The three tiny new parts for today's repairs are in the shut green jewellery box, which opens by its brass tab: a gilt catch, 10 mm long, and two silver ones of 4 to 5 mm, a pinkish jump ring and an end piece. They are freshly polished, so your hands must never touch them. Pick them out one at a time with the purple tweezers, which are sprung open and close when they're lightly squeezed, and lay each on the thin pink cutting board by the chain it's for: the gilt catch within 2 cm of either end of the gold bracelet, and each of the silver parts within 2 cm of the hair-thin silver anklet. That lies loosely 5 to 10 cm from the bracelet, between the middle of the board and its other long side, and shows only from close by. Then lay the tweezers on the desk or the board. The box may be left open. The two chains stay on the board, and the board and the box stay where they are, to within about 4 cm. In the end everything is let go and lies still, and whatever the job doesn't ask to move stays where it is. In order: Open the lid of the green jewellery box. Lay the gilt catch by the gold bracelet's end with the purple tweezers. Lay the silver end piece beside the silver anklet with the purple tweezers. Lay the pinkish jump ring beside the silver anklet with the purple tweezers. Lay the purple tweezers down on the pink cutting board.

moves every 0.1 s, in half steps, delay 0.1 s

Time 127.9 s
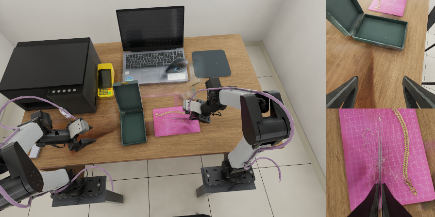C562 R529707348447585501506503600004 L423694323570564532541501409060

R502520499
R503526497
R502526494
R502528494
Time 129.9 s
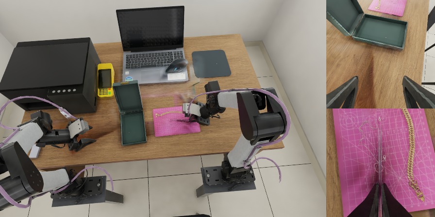C562 R529712348447585502505502600007 L423694323570564532541501409060

R500500500500500500511
hold
hold
hold
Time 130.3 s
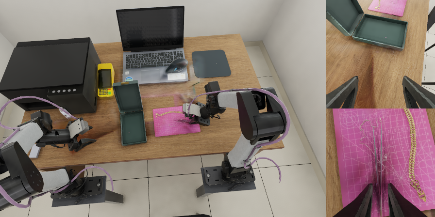C562 R530713348447585501505502600020 L423694323570564532541501409060

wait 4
R499498502500500500487
R499498502500500500487
R499498502500500500493
hold
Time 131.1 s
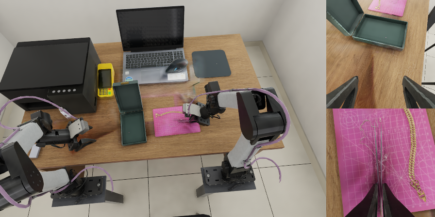C562 R530713348447585501505502600006 L423694323570564532541501409060

hold
hold
hold
hold
hold
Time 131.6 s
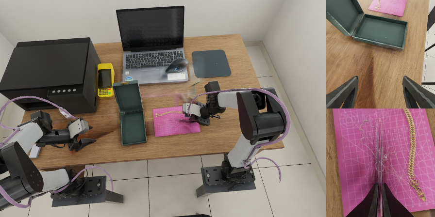C562 R530713348447585501505502600005 L423694323570564532541501409060

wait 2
R501490504504500501500
R500482508508500502500
R497464516516500503500
R495448524524500505500
R491432516520504504500
R488428505510506501500
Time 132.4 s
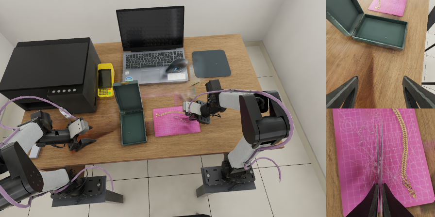C562 R529708350446584506505496600005 L423694323570564532541501409060

R464422475499522496500
R441416452491536489500
R420426431484550483500
R419442428478566481500
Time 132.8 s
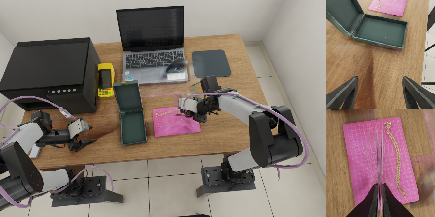C562 R521695346447584511510493599005 L423694323570564532541501409060

R419464435475578478500
R416474444478586477500
R411480453484588477500
R407488461486590477500
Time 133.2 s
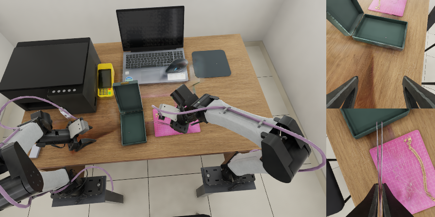C562 R504688331460591511532502595005 L423694323570564532541501409060

R406500464486590477500
R406506466488590478500
R403518468492586479500
R403528470494582479500
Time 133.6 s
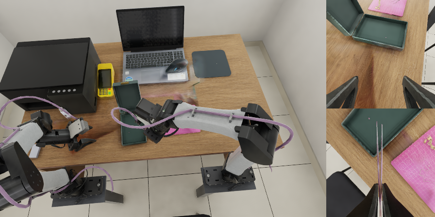C562 R485689321477597512561505579005 L423694323570564532541501409060

R421548477494570484500
R440560485498560487500
R474552497501544490500
R488540505506530493500
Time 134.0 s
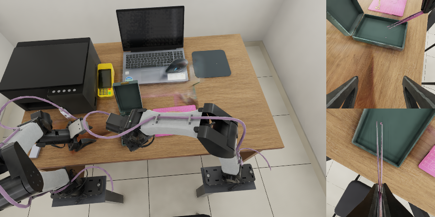C562 R470698315491599510583502556005 L423694323570564532541501409060

R497518512509518498500
R494504513510510501500
R494502513510506501500
R494502513510504501500
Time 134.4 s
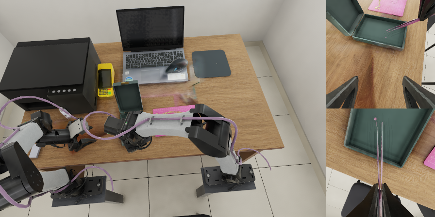C562 R470700315493599510586501551005 L423694323570564532541501409060

R494502513510504501500
R494502513510504501500
R493502510508502502500
R494502507506502502500
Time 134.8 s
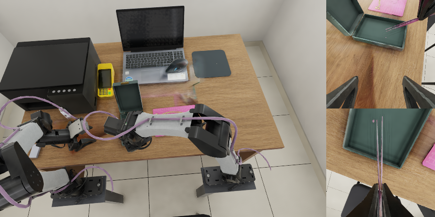C562 R470700315493599513587500549005 L423694323570564532541501409060

R497502503
hold
hold
hold
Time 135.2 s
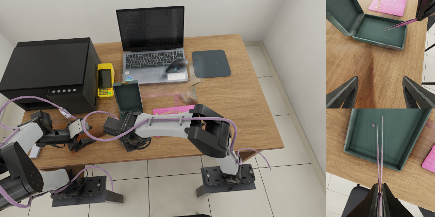C562 R470700316493599515587499549005 L423694323570564532541501409060

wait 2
R499504496497498497500
R493508494495498496500
R490512493492500498500
R488510490492500498500
R491504489492498500500
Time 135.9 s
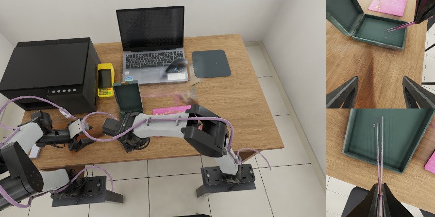C562 R469703316494599514587498549005 L423694323570564532541501409060

R491502489492498500500
R491502487492498500500
R491502489492500500500
R493502488492500500500
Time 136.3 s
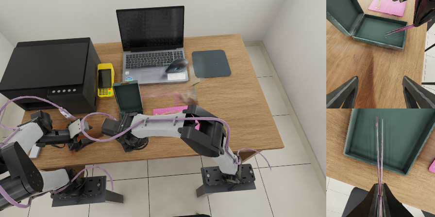C562 R467704316494599513587499549005 L423694323570564532541501409060

R496500491494500500500
R498496491
R498496491
R498496491
R498496491
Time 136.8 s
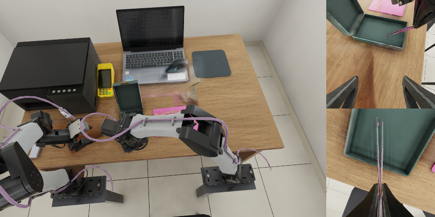C562 R467704316495599512587499549005 L423694323570564532541501409060

R498496493
R499496496
R499496498
hold
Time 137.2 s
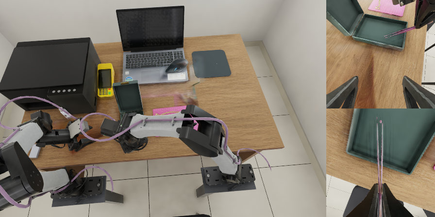C562 R467704315494599510587500549005 L423694323570564532541501409060

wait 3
R502502499
R502502499499500498500
R502504499
R502506499
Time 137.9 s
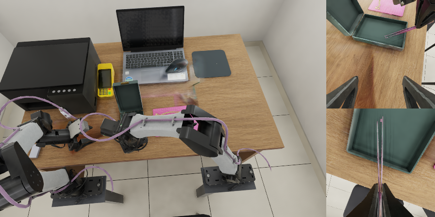C562 R467704314495599510587500549005 L423694323570564532541501409060

R504506499
R504508499
R504508499
R504508499
R504506499
R504506499
R504506499
R504506499
R504506499
R504506499
R502506501
hold
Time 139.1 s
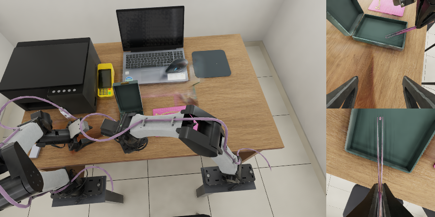C562 R467704314496599509587499549005 L423694323570564532541501409060

hold
hold
hold
R500500500500500500495
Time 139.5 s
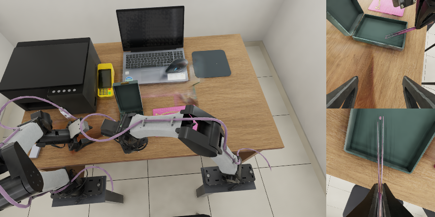C562 R467705314496599509587499549005 L423694323570564532541501409060

R500500500500500500495
hold
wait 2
R500500500500500500509
hold
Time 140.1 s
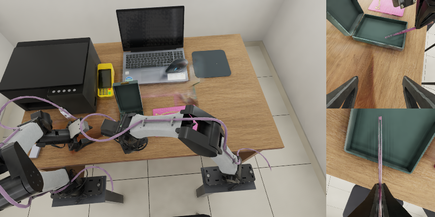C562 R467705314496599509587499549003 L423694323570564532541501409060

hold
R498492499501500502500
R496484501501500504500
R493468502502500509500
R491452504502500513500
R505434506504496514500
R518414509506492514500
R564410523510478517500
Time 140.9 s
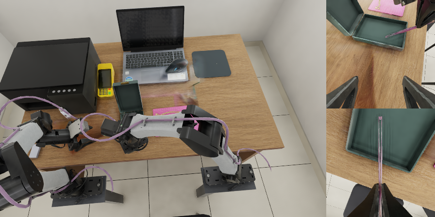C562 R468703314494599509587501549004 L423694323570564532541501409060

R604416535513466518500
R638440548517456520500
R632454555520448525500
R619472557521442527500
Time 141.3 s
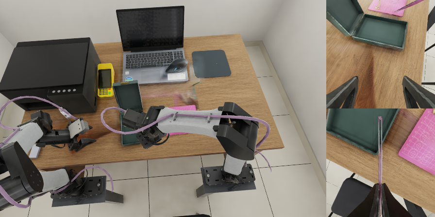C562 R488694318488599512581503559004 L423694323570564532541501409060

R612482560523438528500
R607492560523434528500
R605500560525430528500
R599510560526428526500
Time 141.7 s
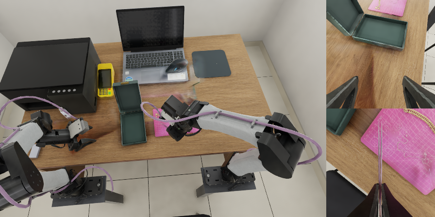C562 R515696329475596513565506576004 L423694323570564532541501409060

R595520559528424527500
R575532551528428525500
R556540543528432525500
R521536529524444519500
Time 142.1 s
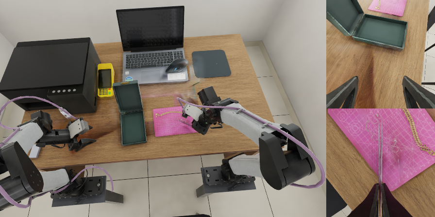C562 R533702336466593512550507587004 L423694323570564532541501409060

R498526522520456518500
R484502518519470514500
R481490515517480513500
R486486513514488510500
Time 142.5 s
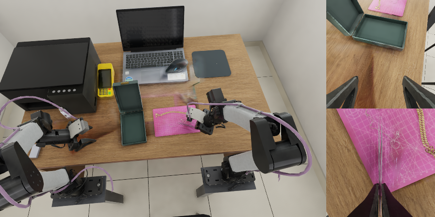C562 R535709338459591510532504595004 L423694323570564532541501409060

R488488507508492509500
R490486505506494508500
R490486505506496508500
R493488504504498507500
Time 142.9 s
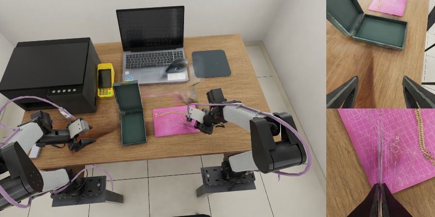C562 R534708338457590510529503596004 L423694323570564532541501409060

R494490505505498506500
R497492503
R498496501
hold
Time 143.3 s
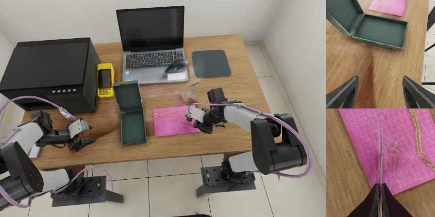C562 R534707339455588512528502596004 L423694323570564532541501409060

hold
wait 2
R502510501501502504500
R500518500503502511500
R499516502503500511500
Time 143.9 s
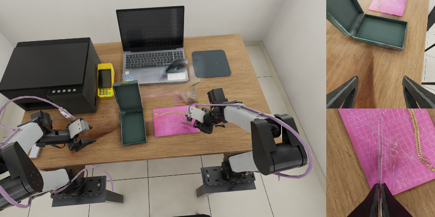C562 R534707339454588512529502596004 L423694323570564532541501409060

R496516505503498511500
R493514508503498511500
R495514503502498509500
R496516501500498506500
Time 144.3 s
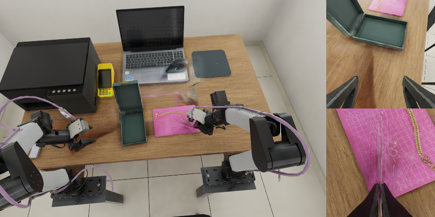C562 R534710339449585514529501596004 L423694323570564532541501409060

R498514501
R498518501501500504500
R500518500
R498514499
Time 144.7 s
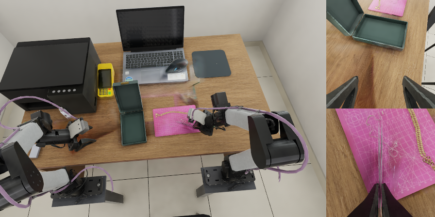C562 R534711339447584515529501596004 L423694323570564532541501409060

R499510502
R499506502
R499508498
R499508498
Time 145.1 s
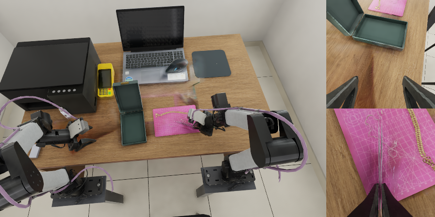C562 R533712340447583516529500596004 L423694323570564532541501409060

R499508496
R499506496
hold
hold
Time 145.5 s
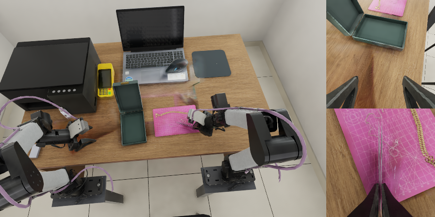C562 R533713339447583515529501596004 L423694323570564532541501409060

hold
R500500500498500501517
R500500500499500502517
R500500500500500500510
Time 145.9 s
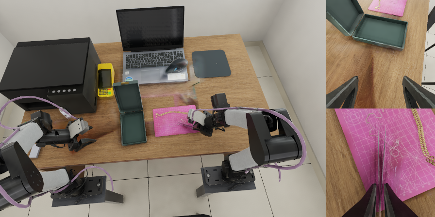C562 R533713339446583514529502596020 L423694323570564532541501409060

hold
hold
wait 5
R501500502500500500487
R501500502500500500487
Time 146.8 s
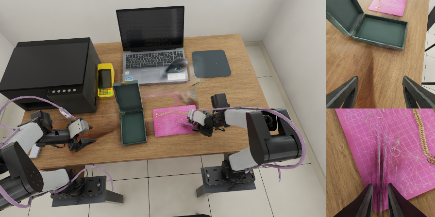C562 R533713339446583514529502596017 L423694323570564532541501409060

R501500502500500500494
hold
hold
hold
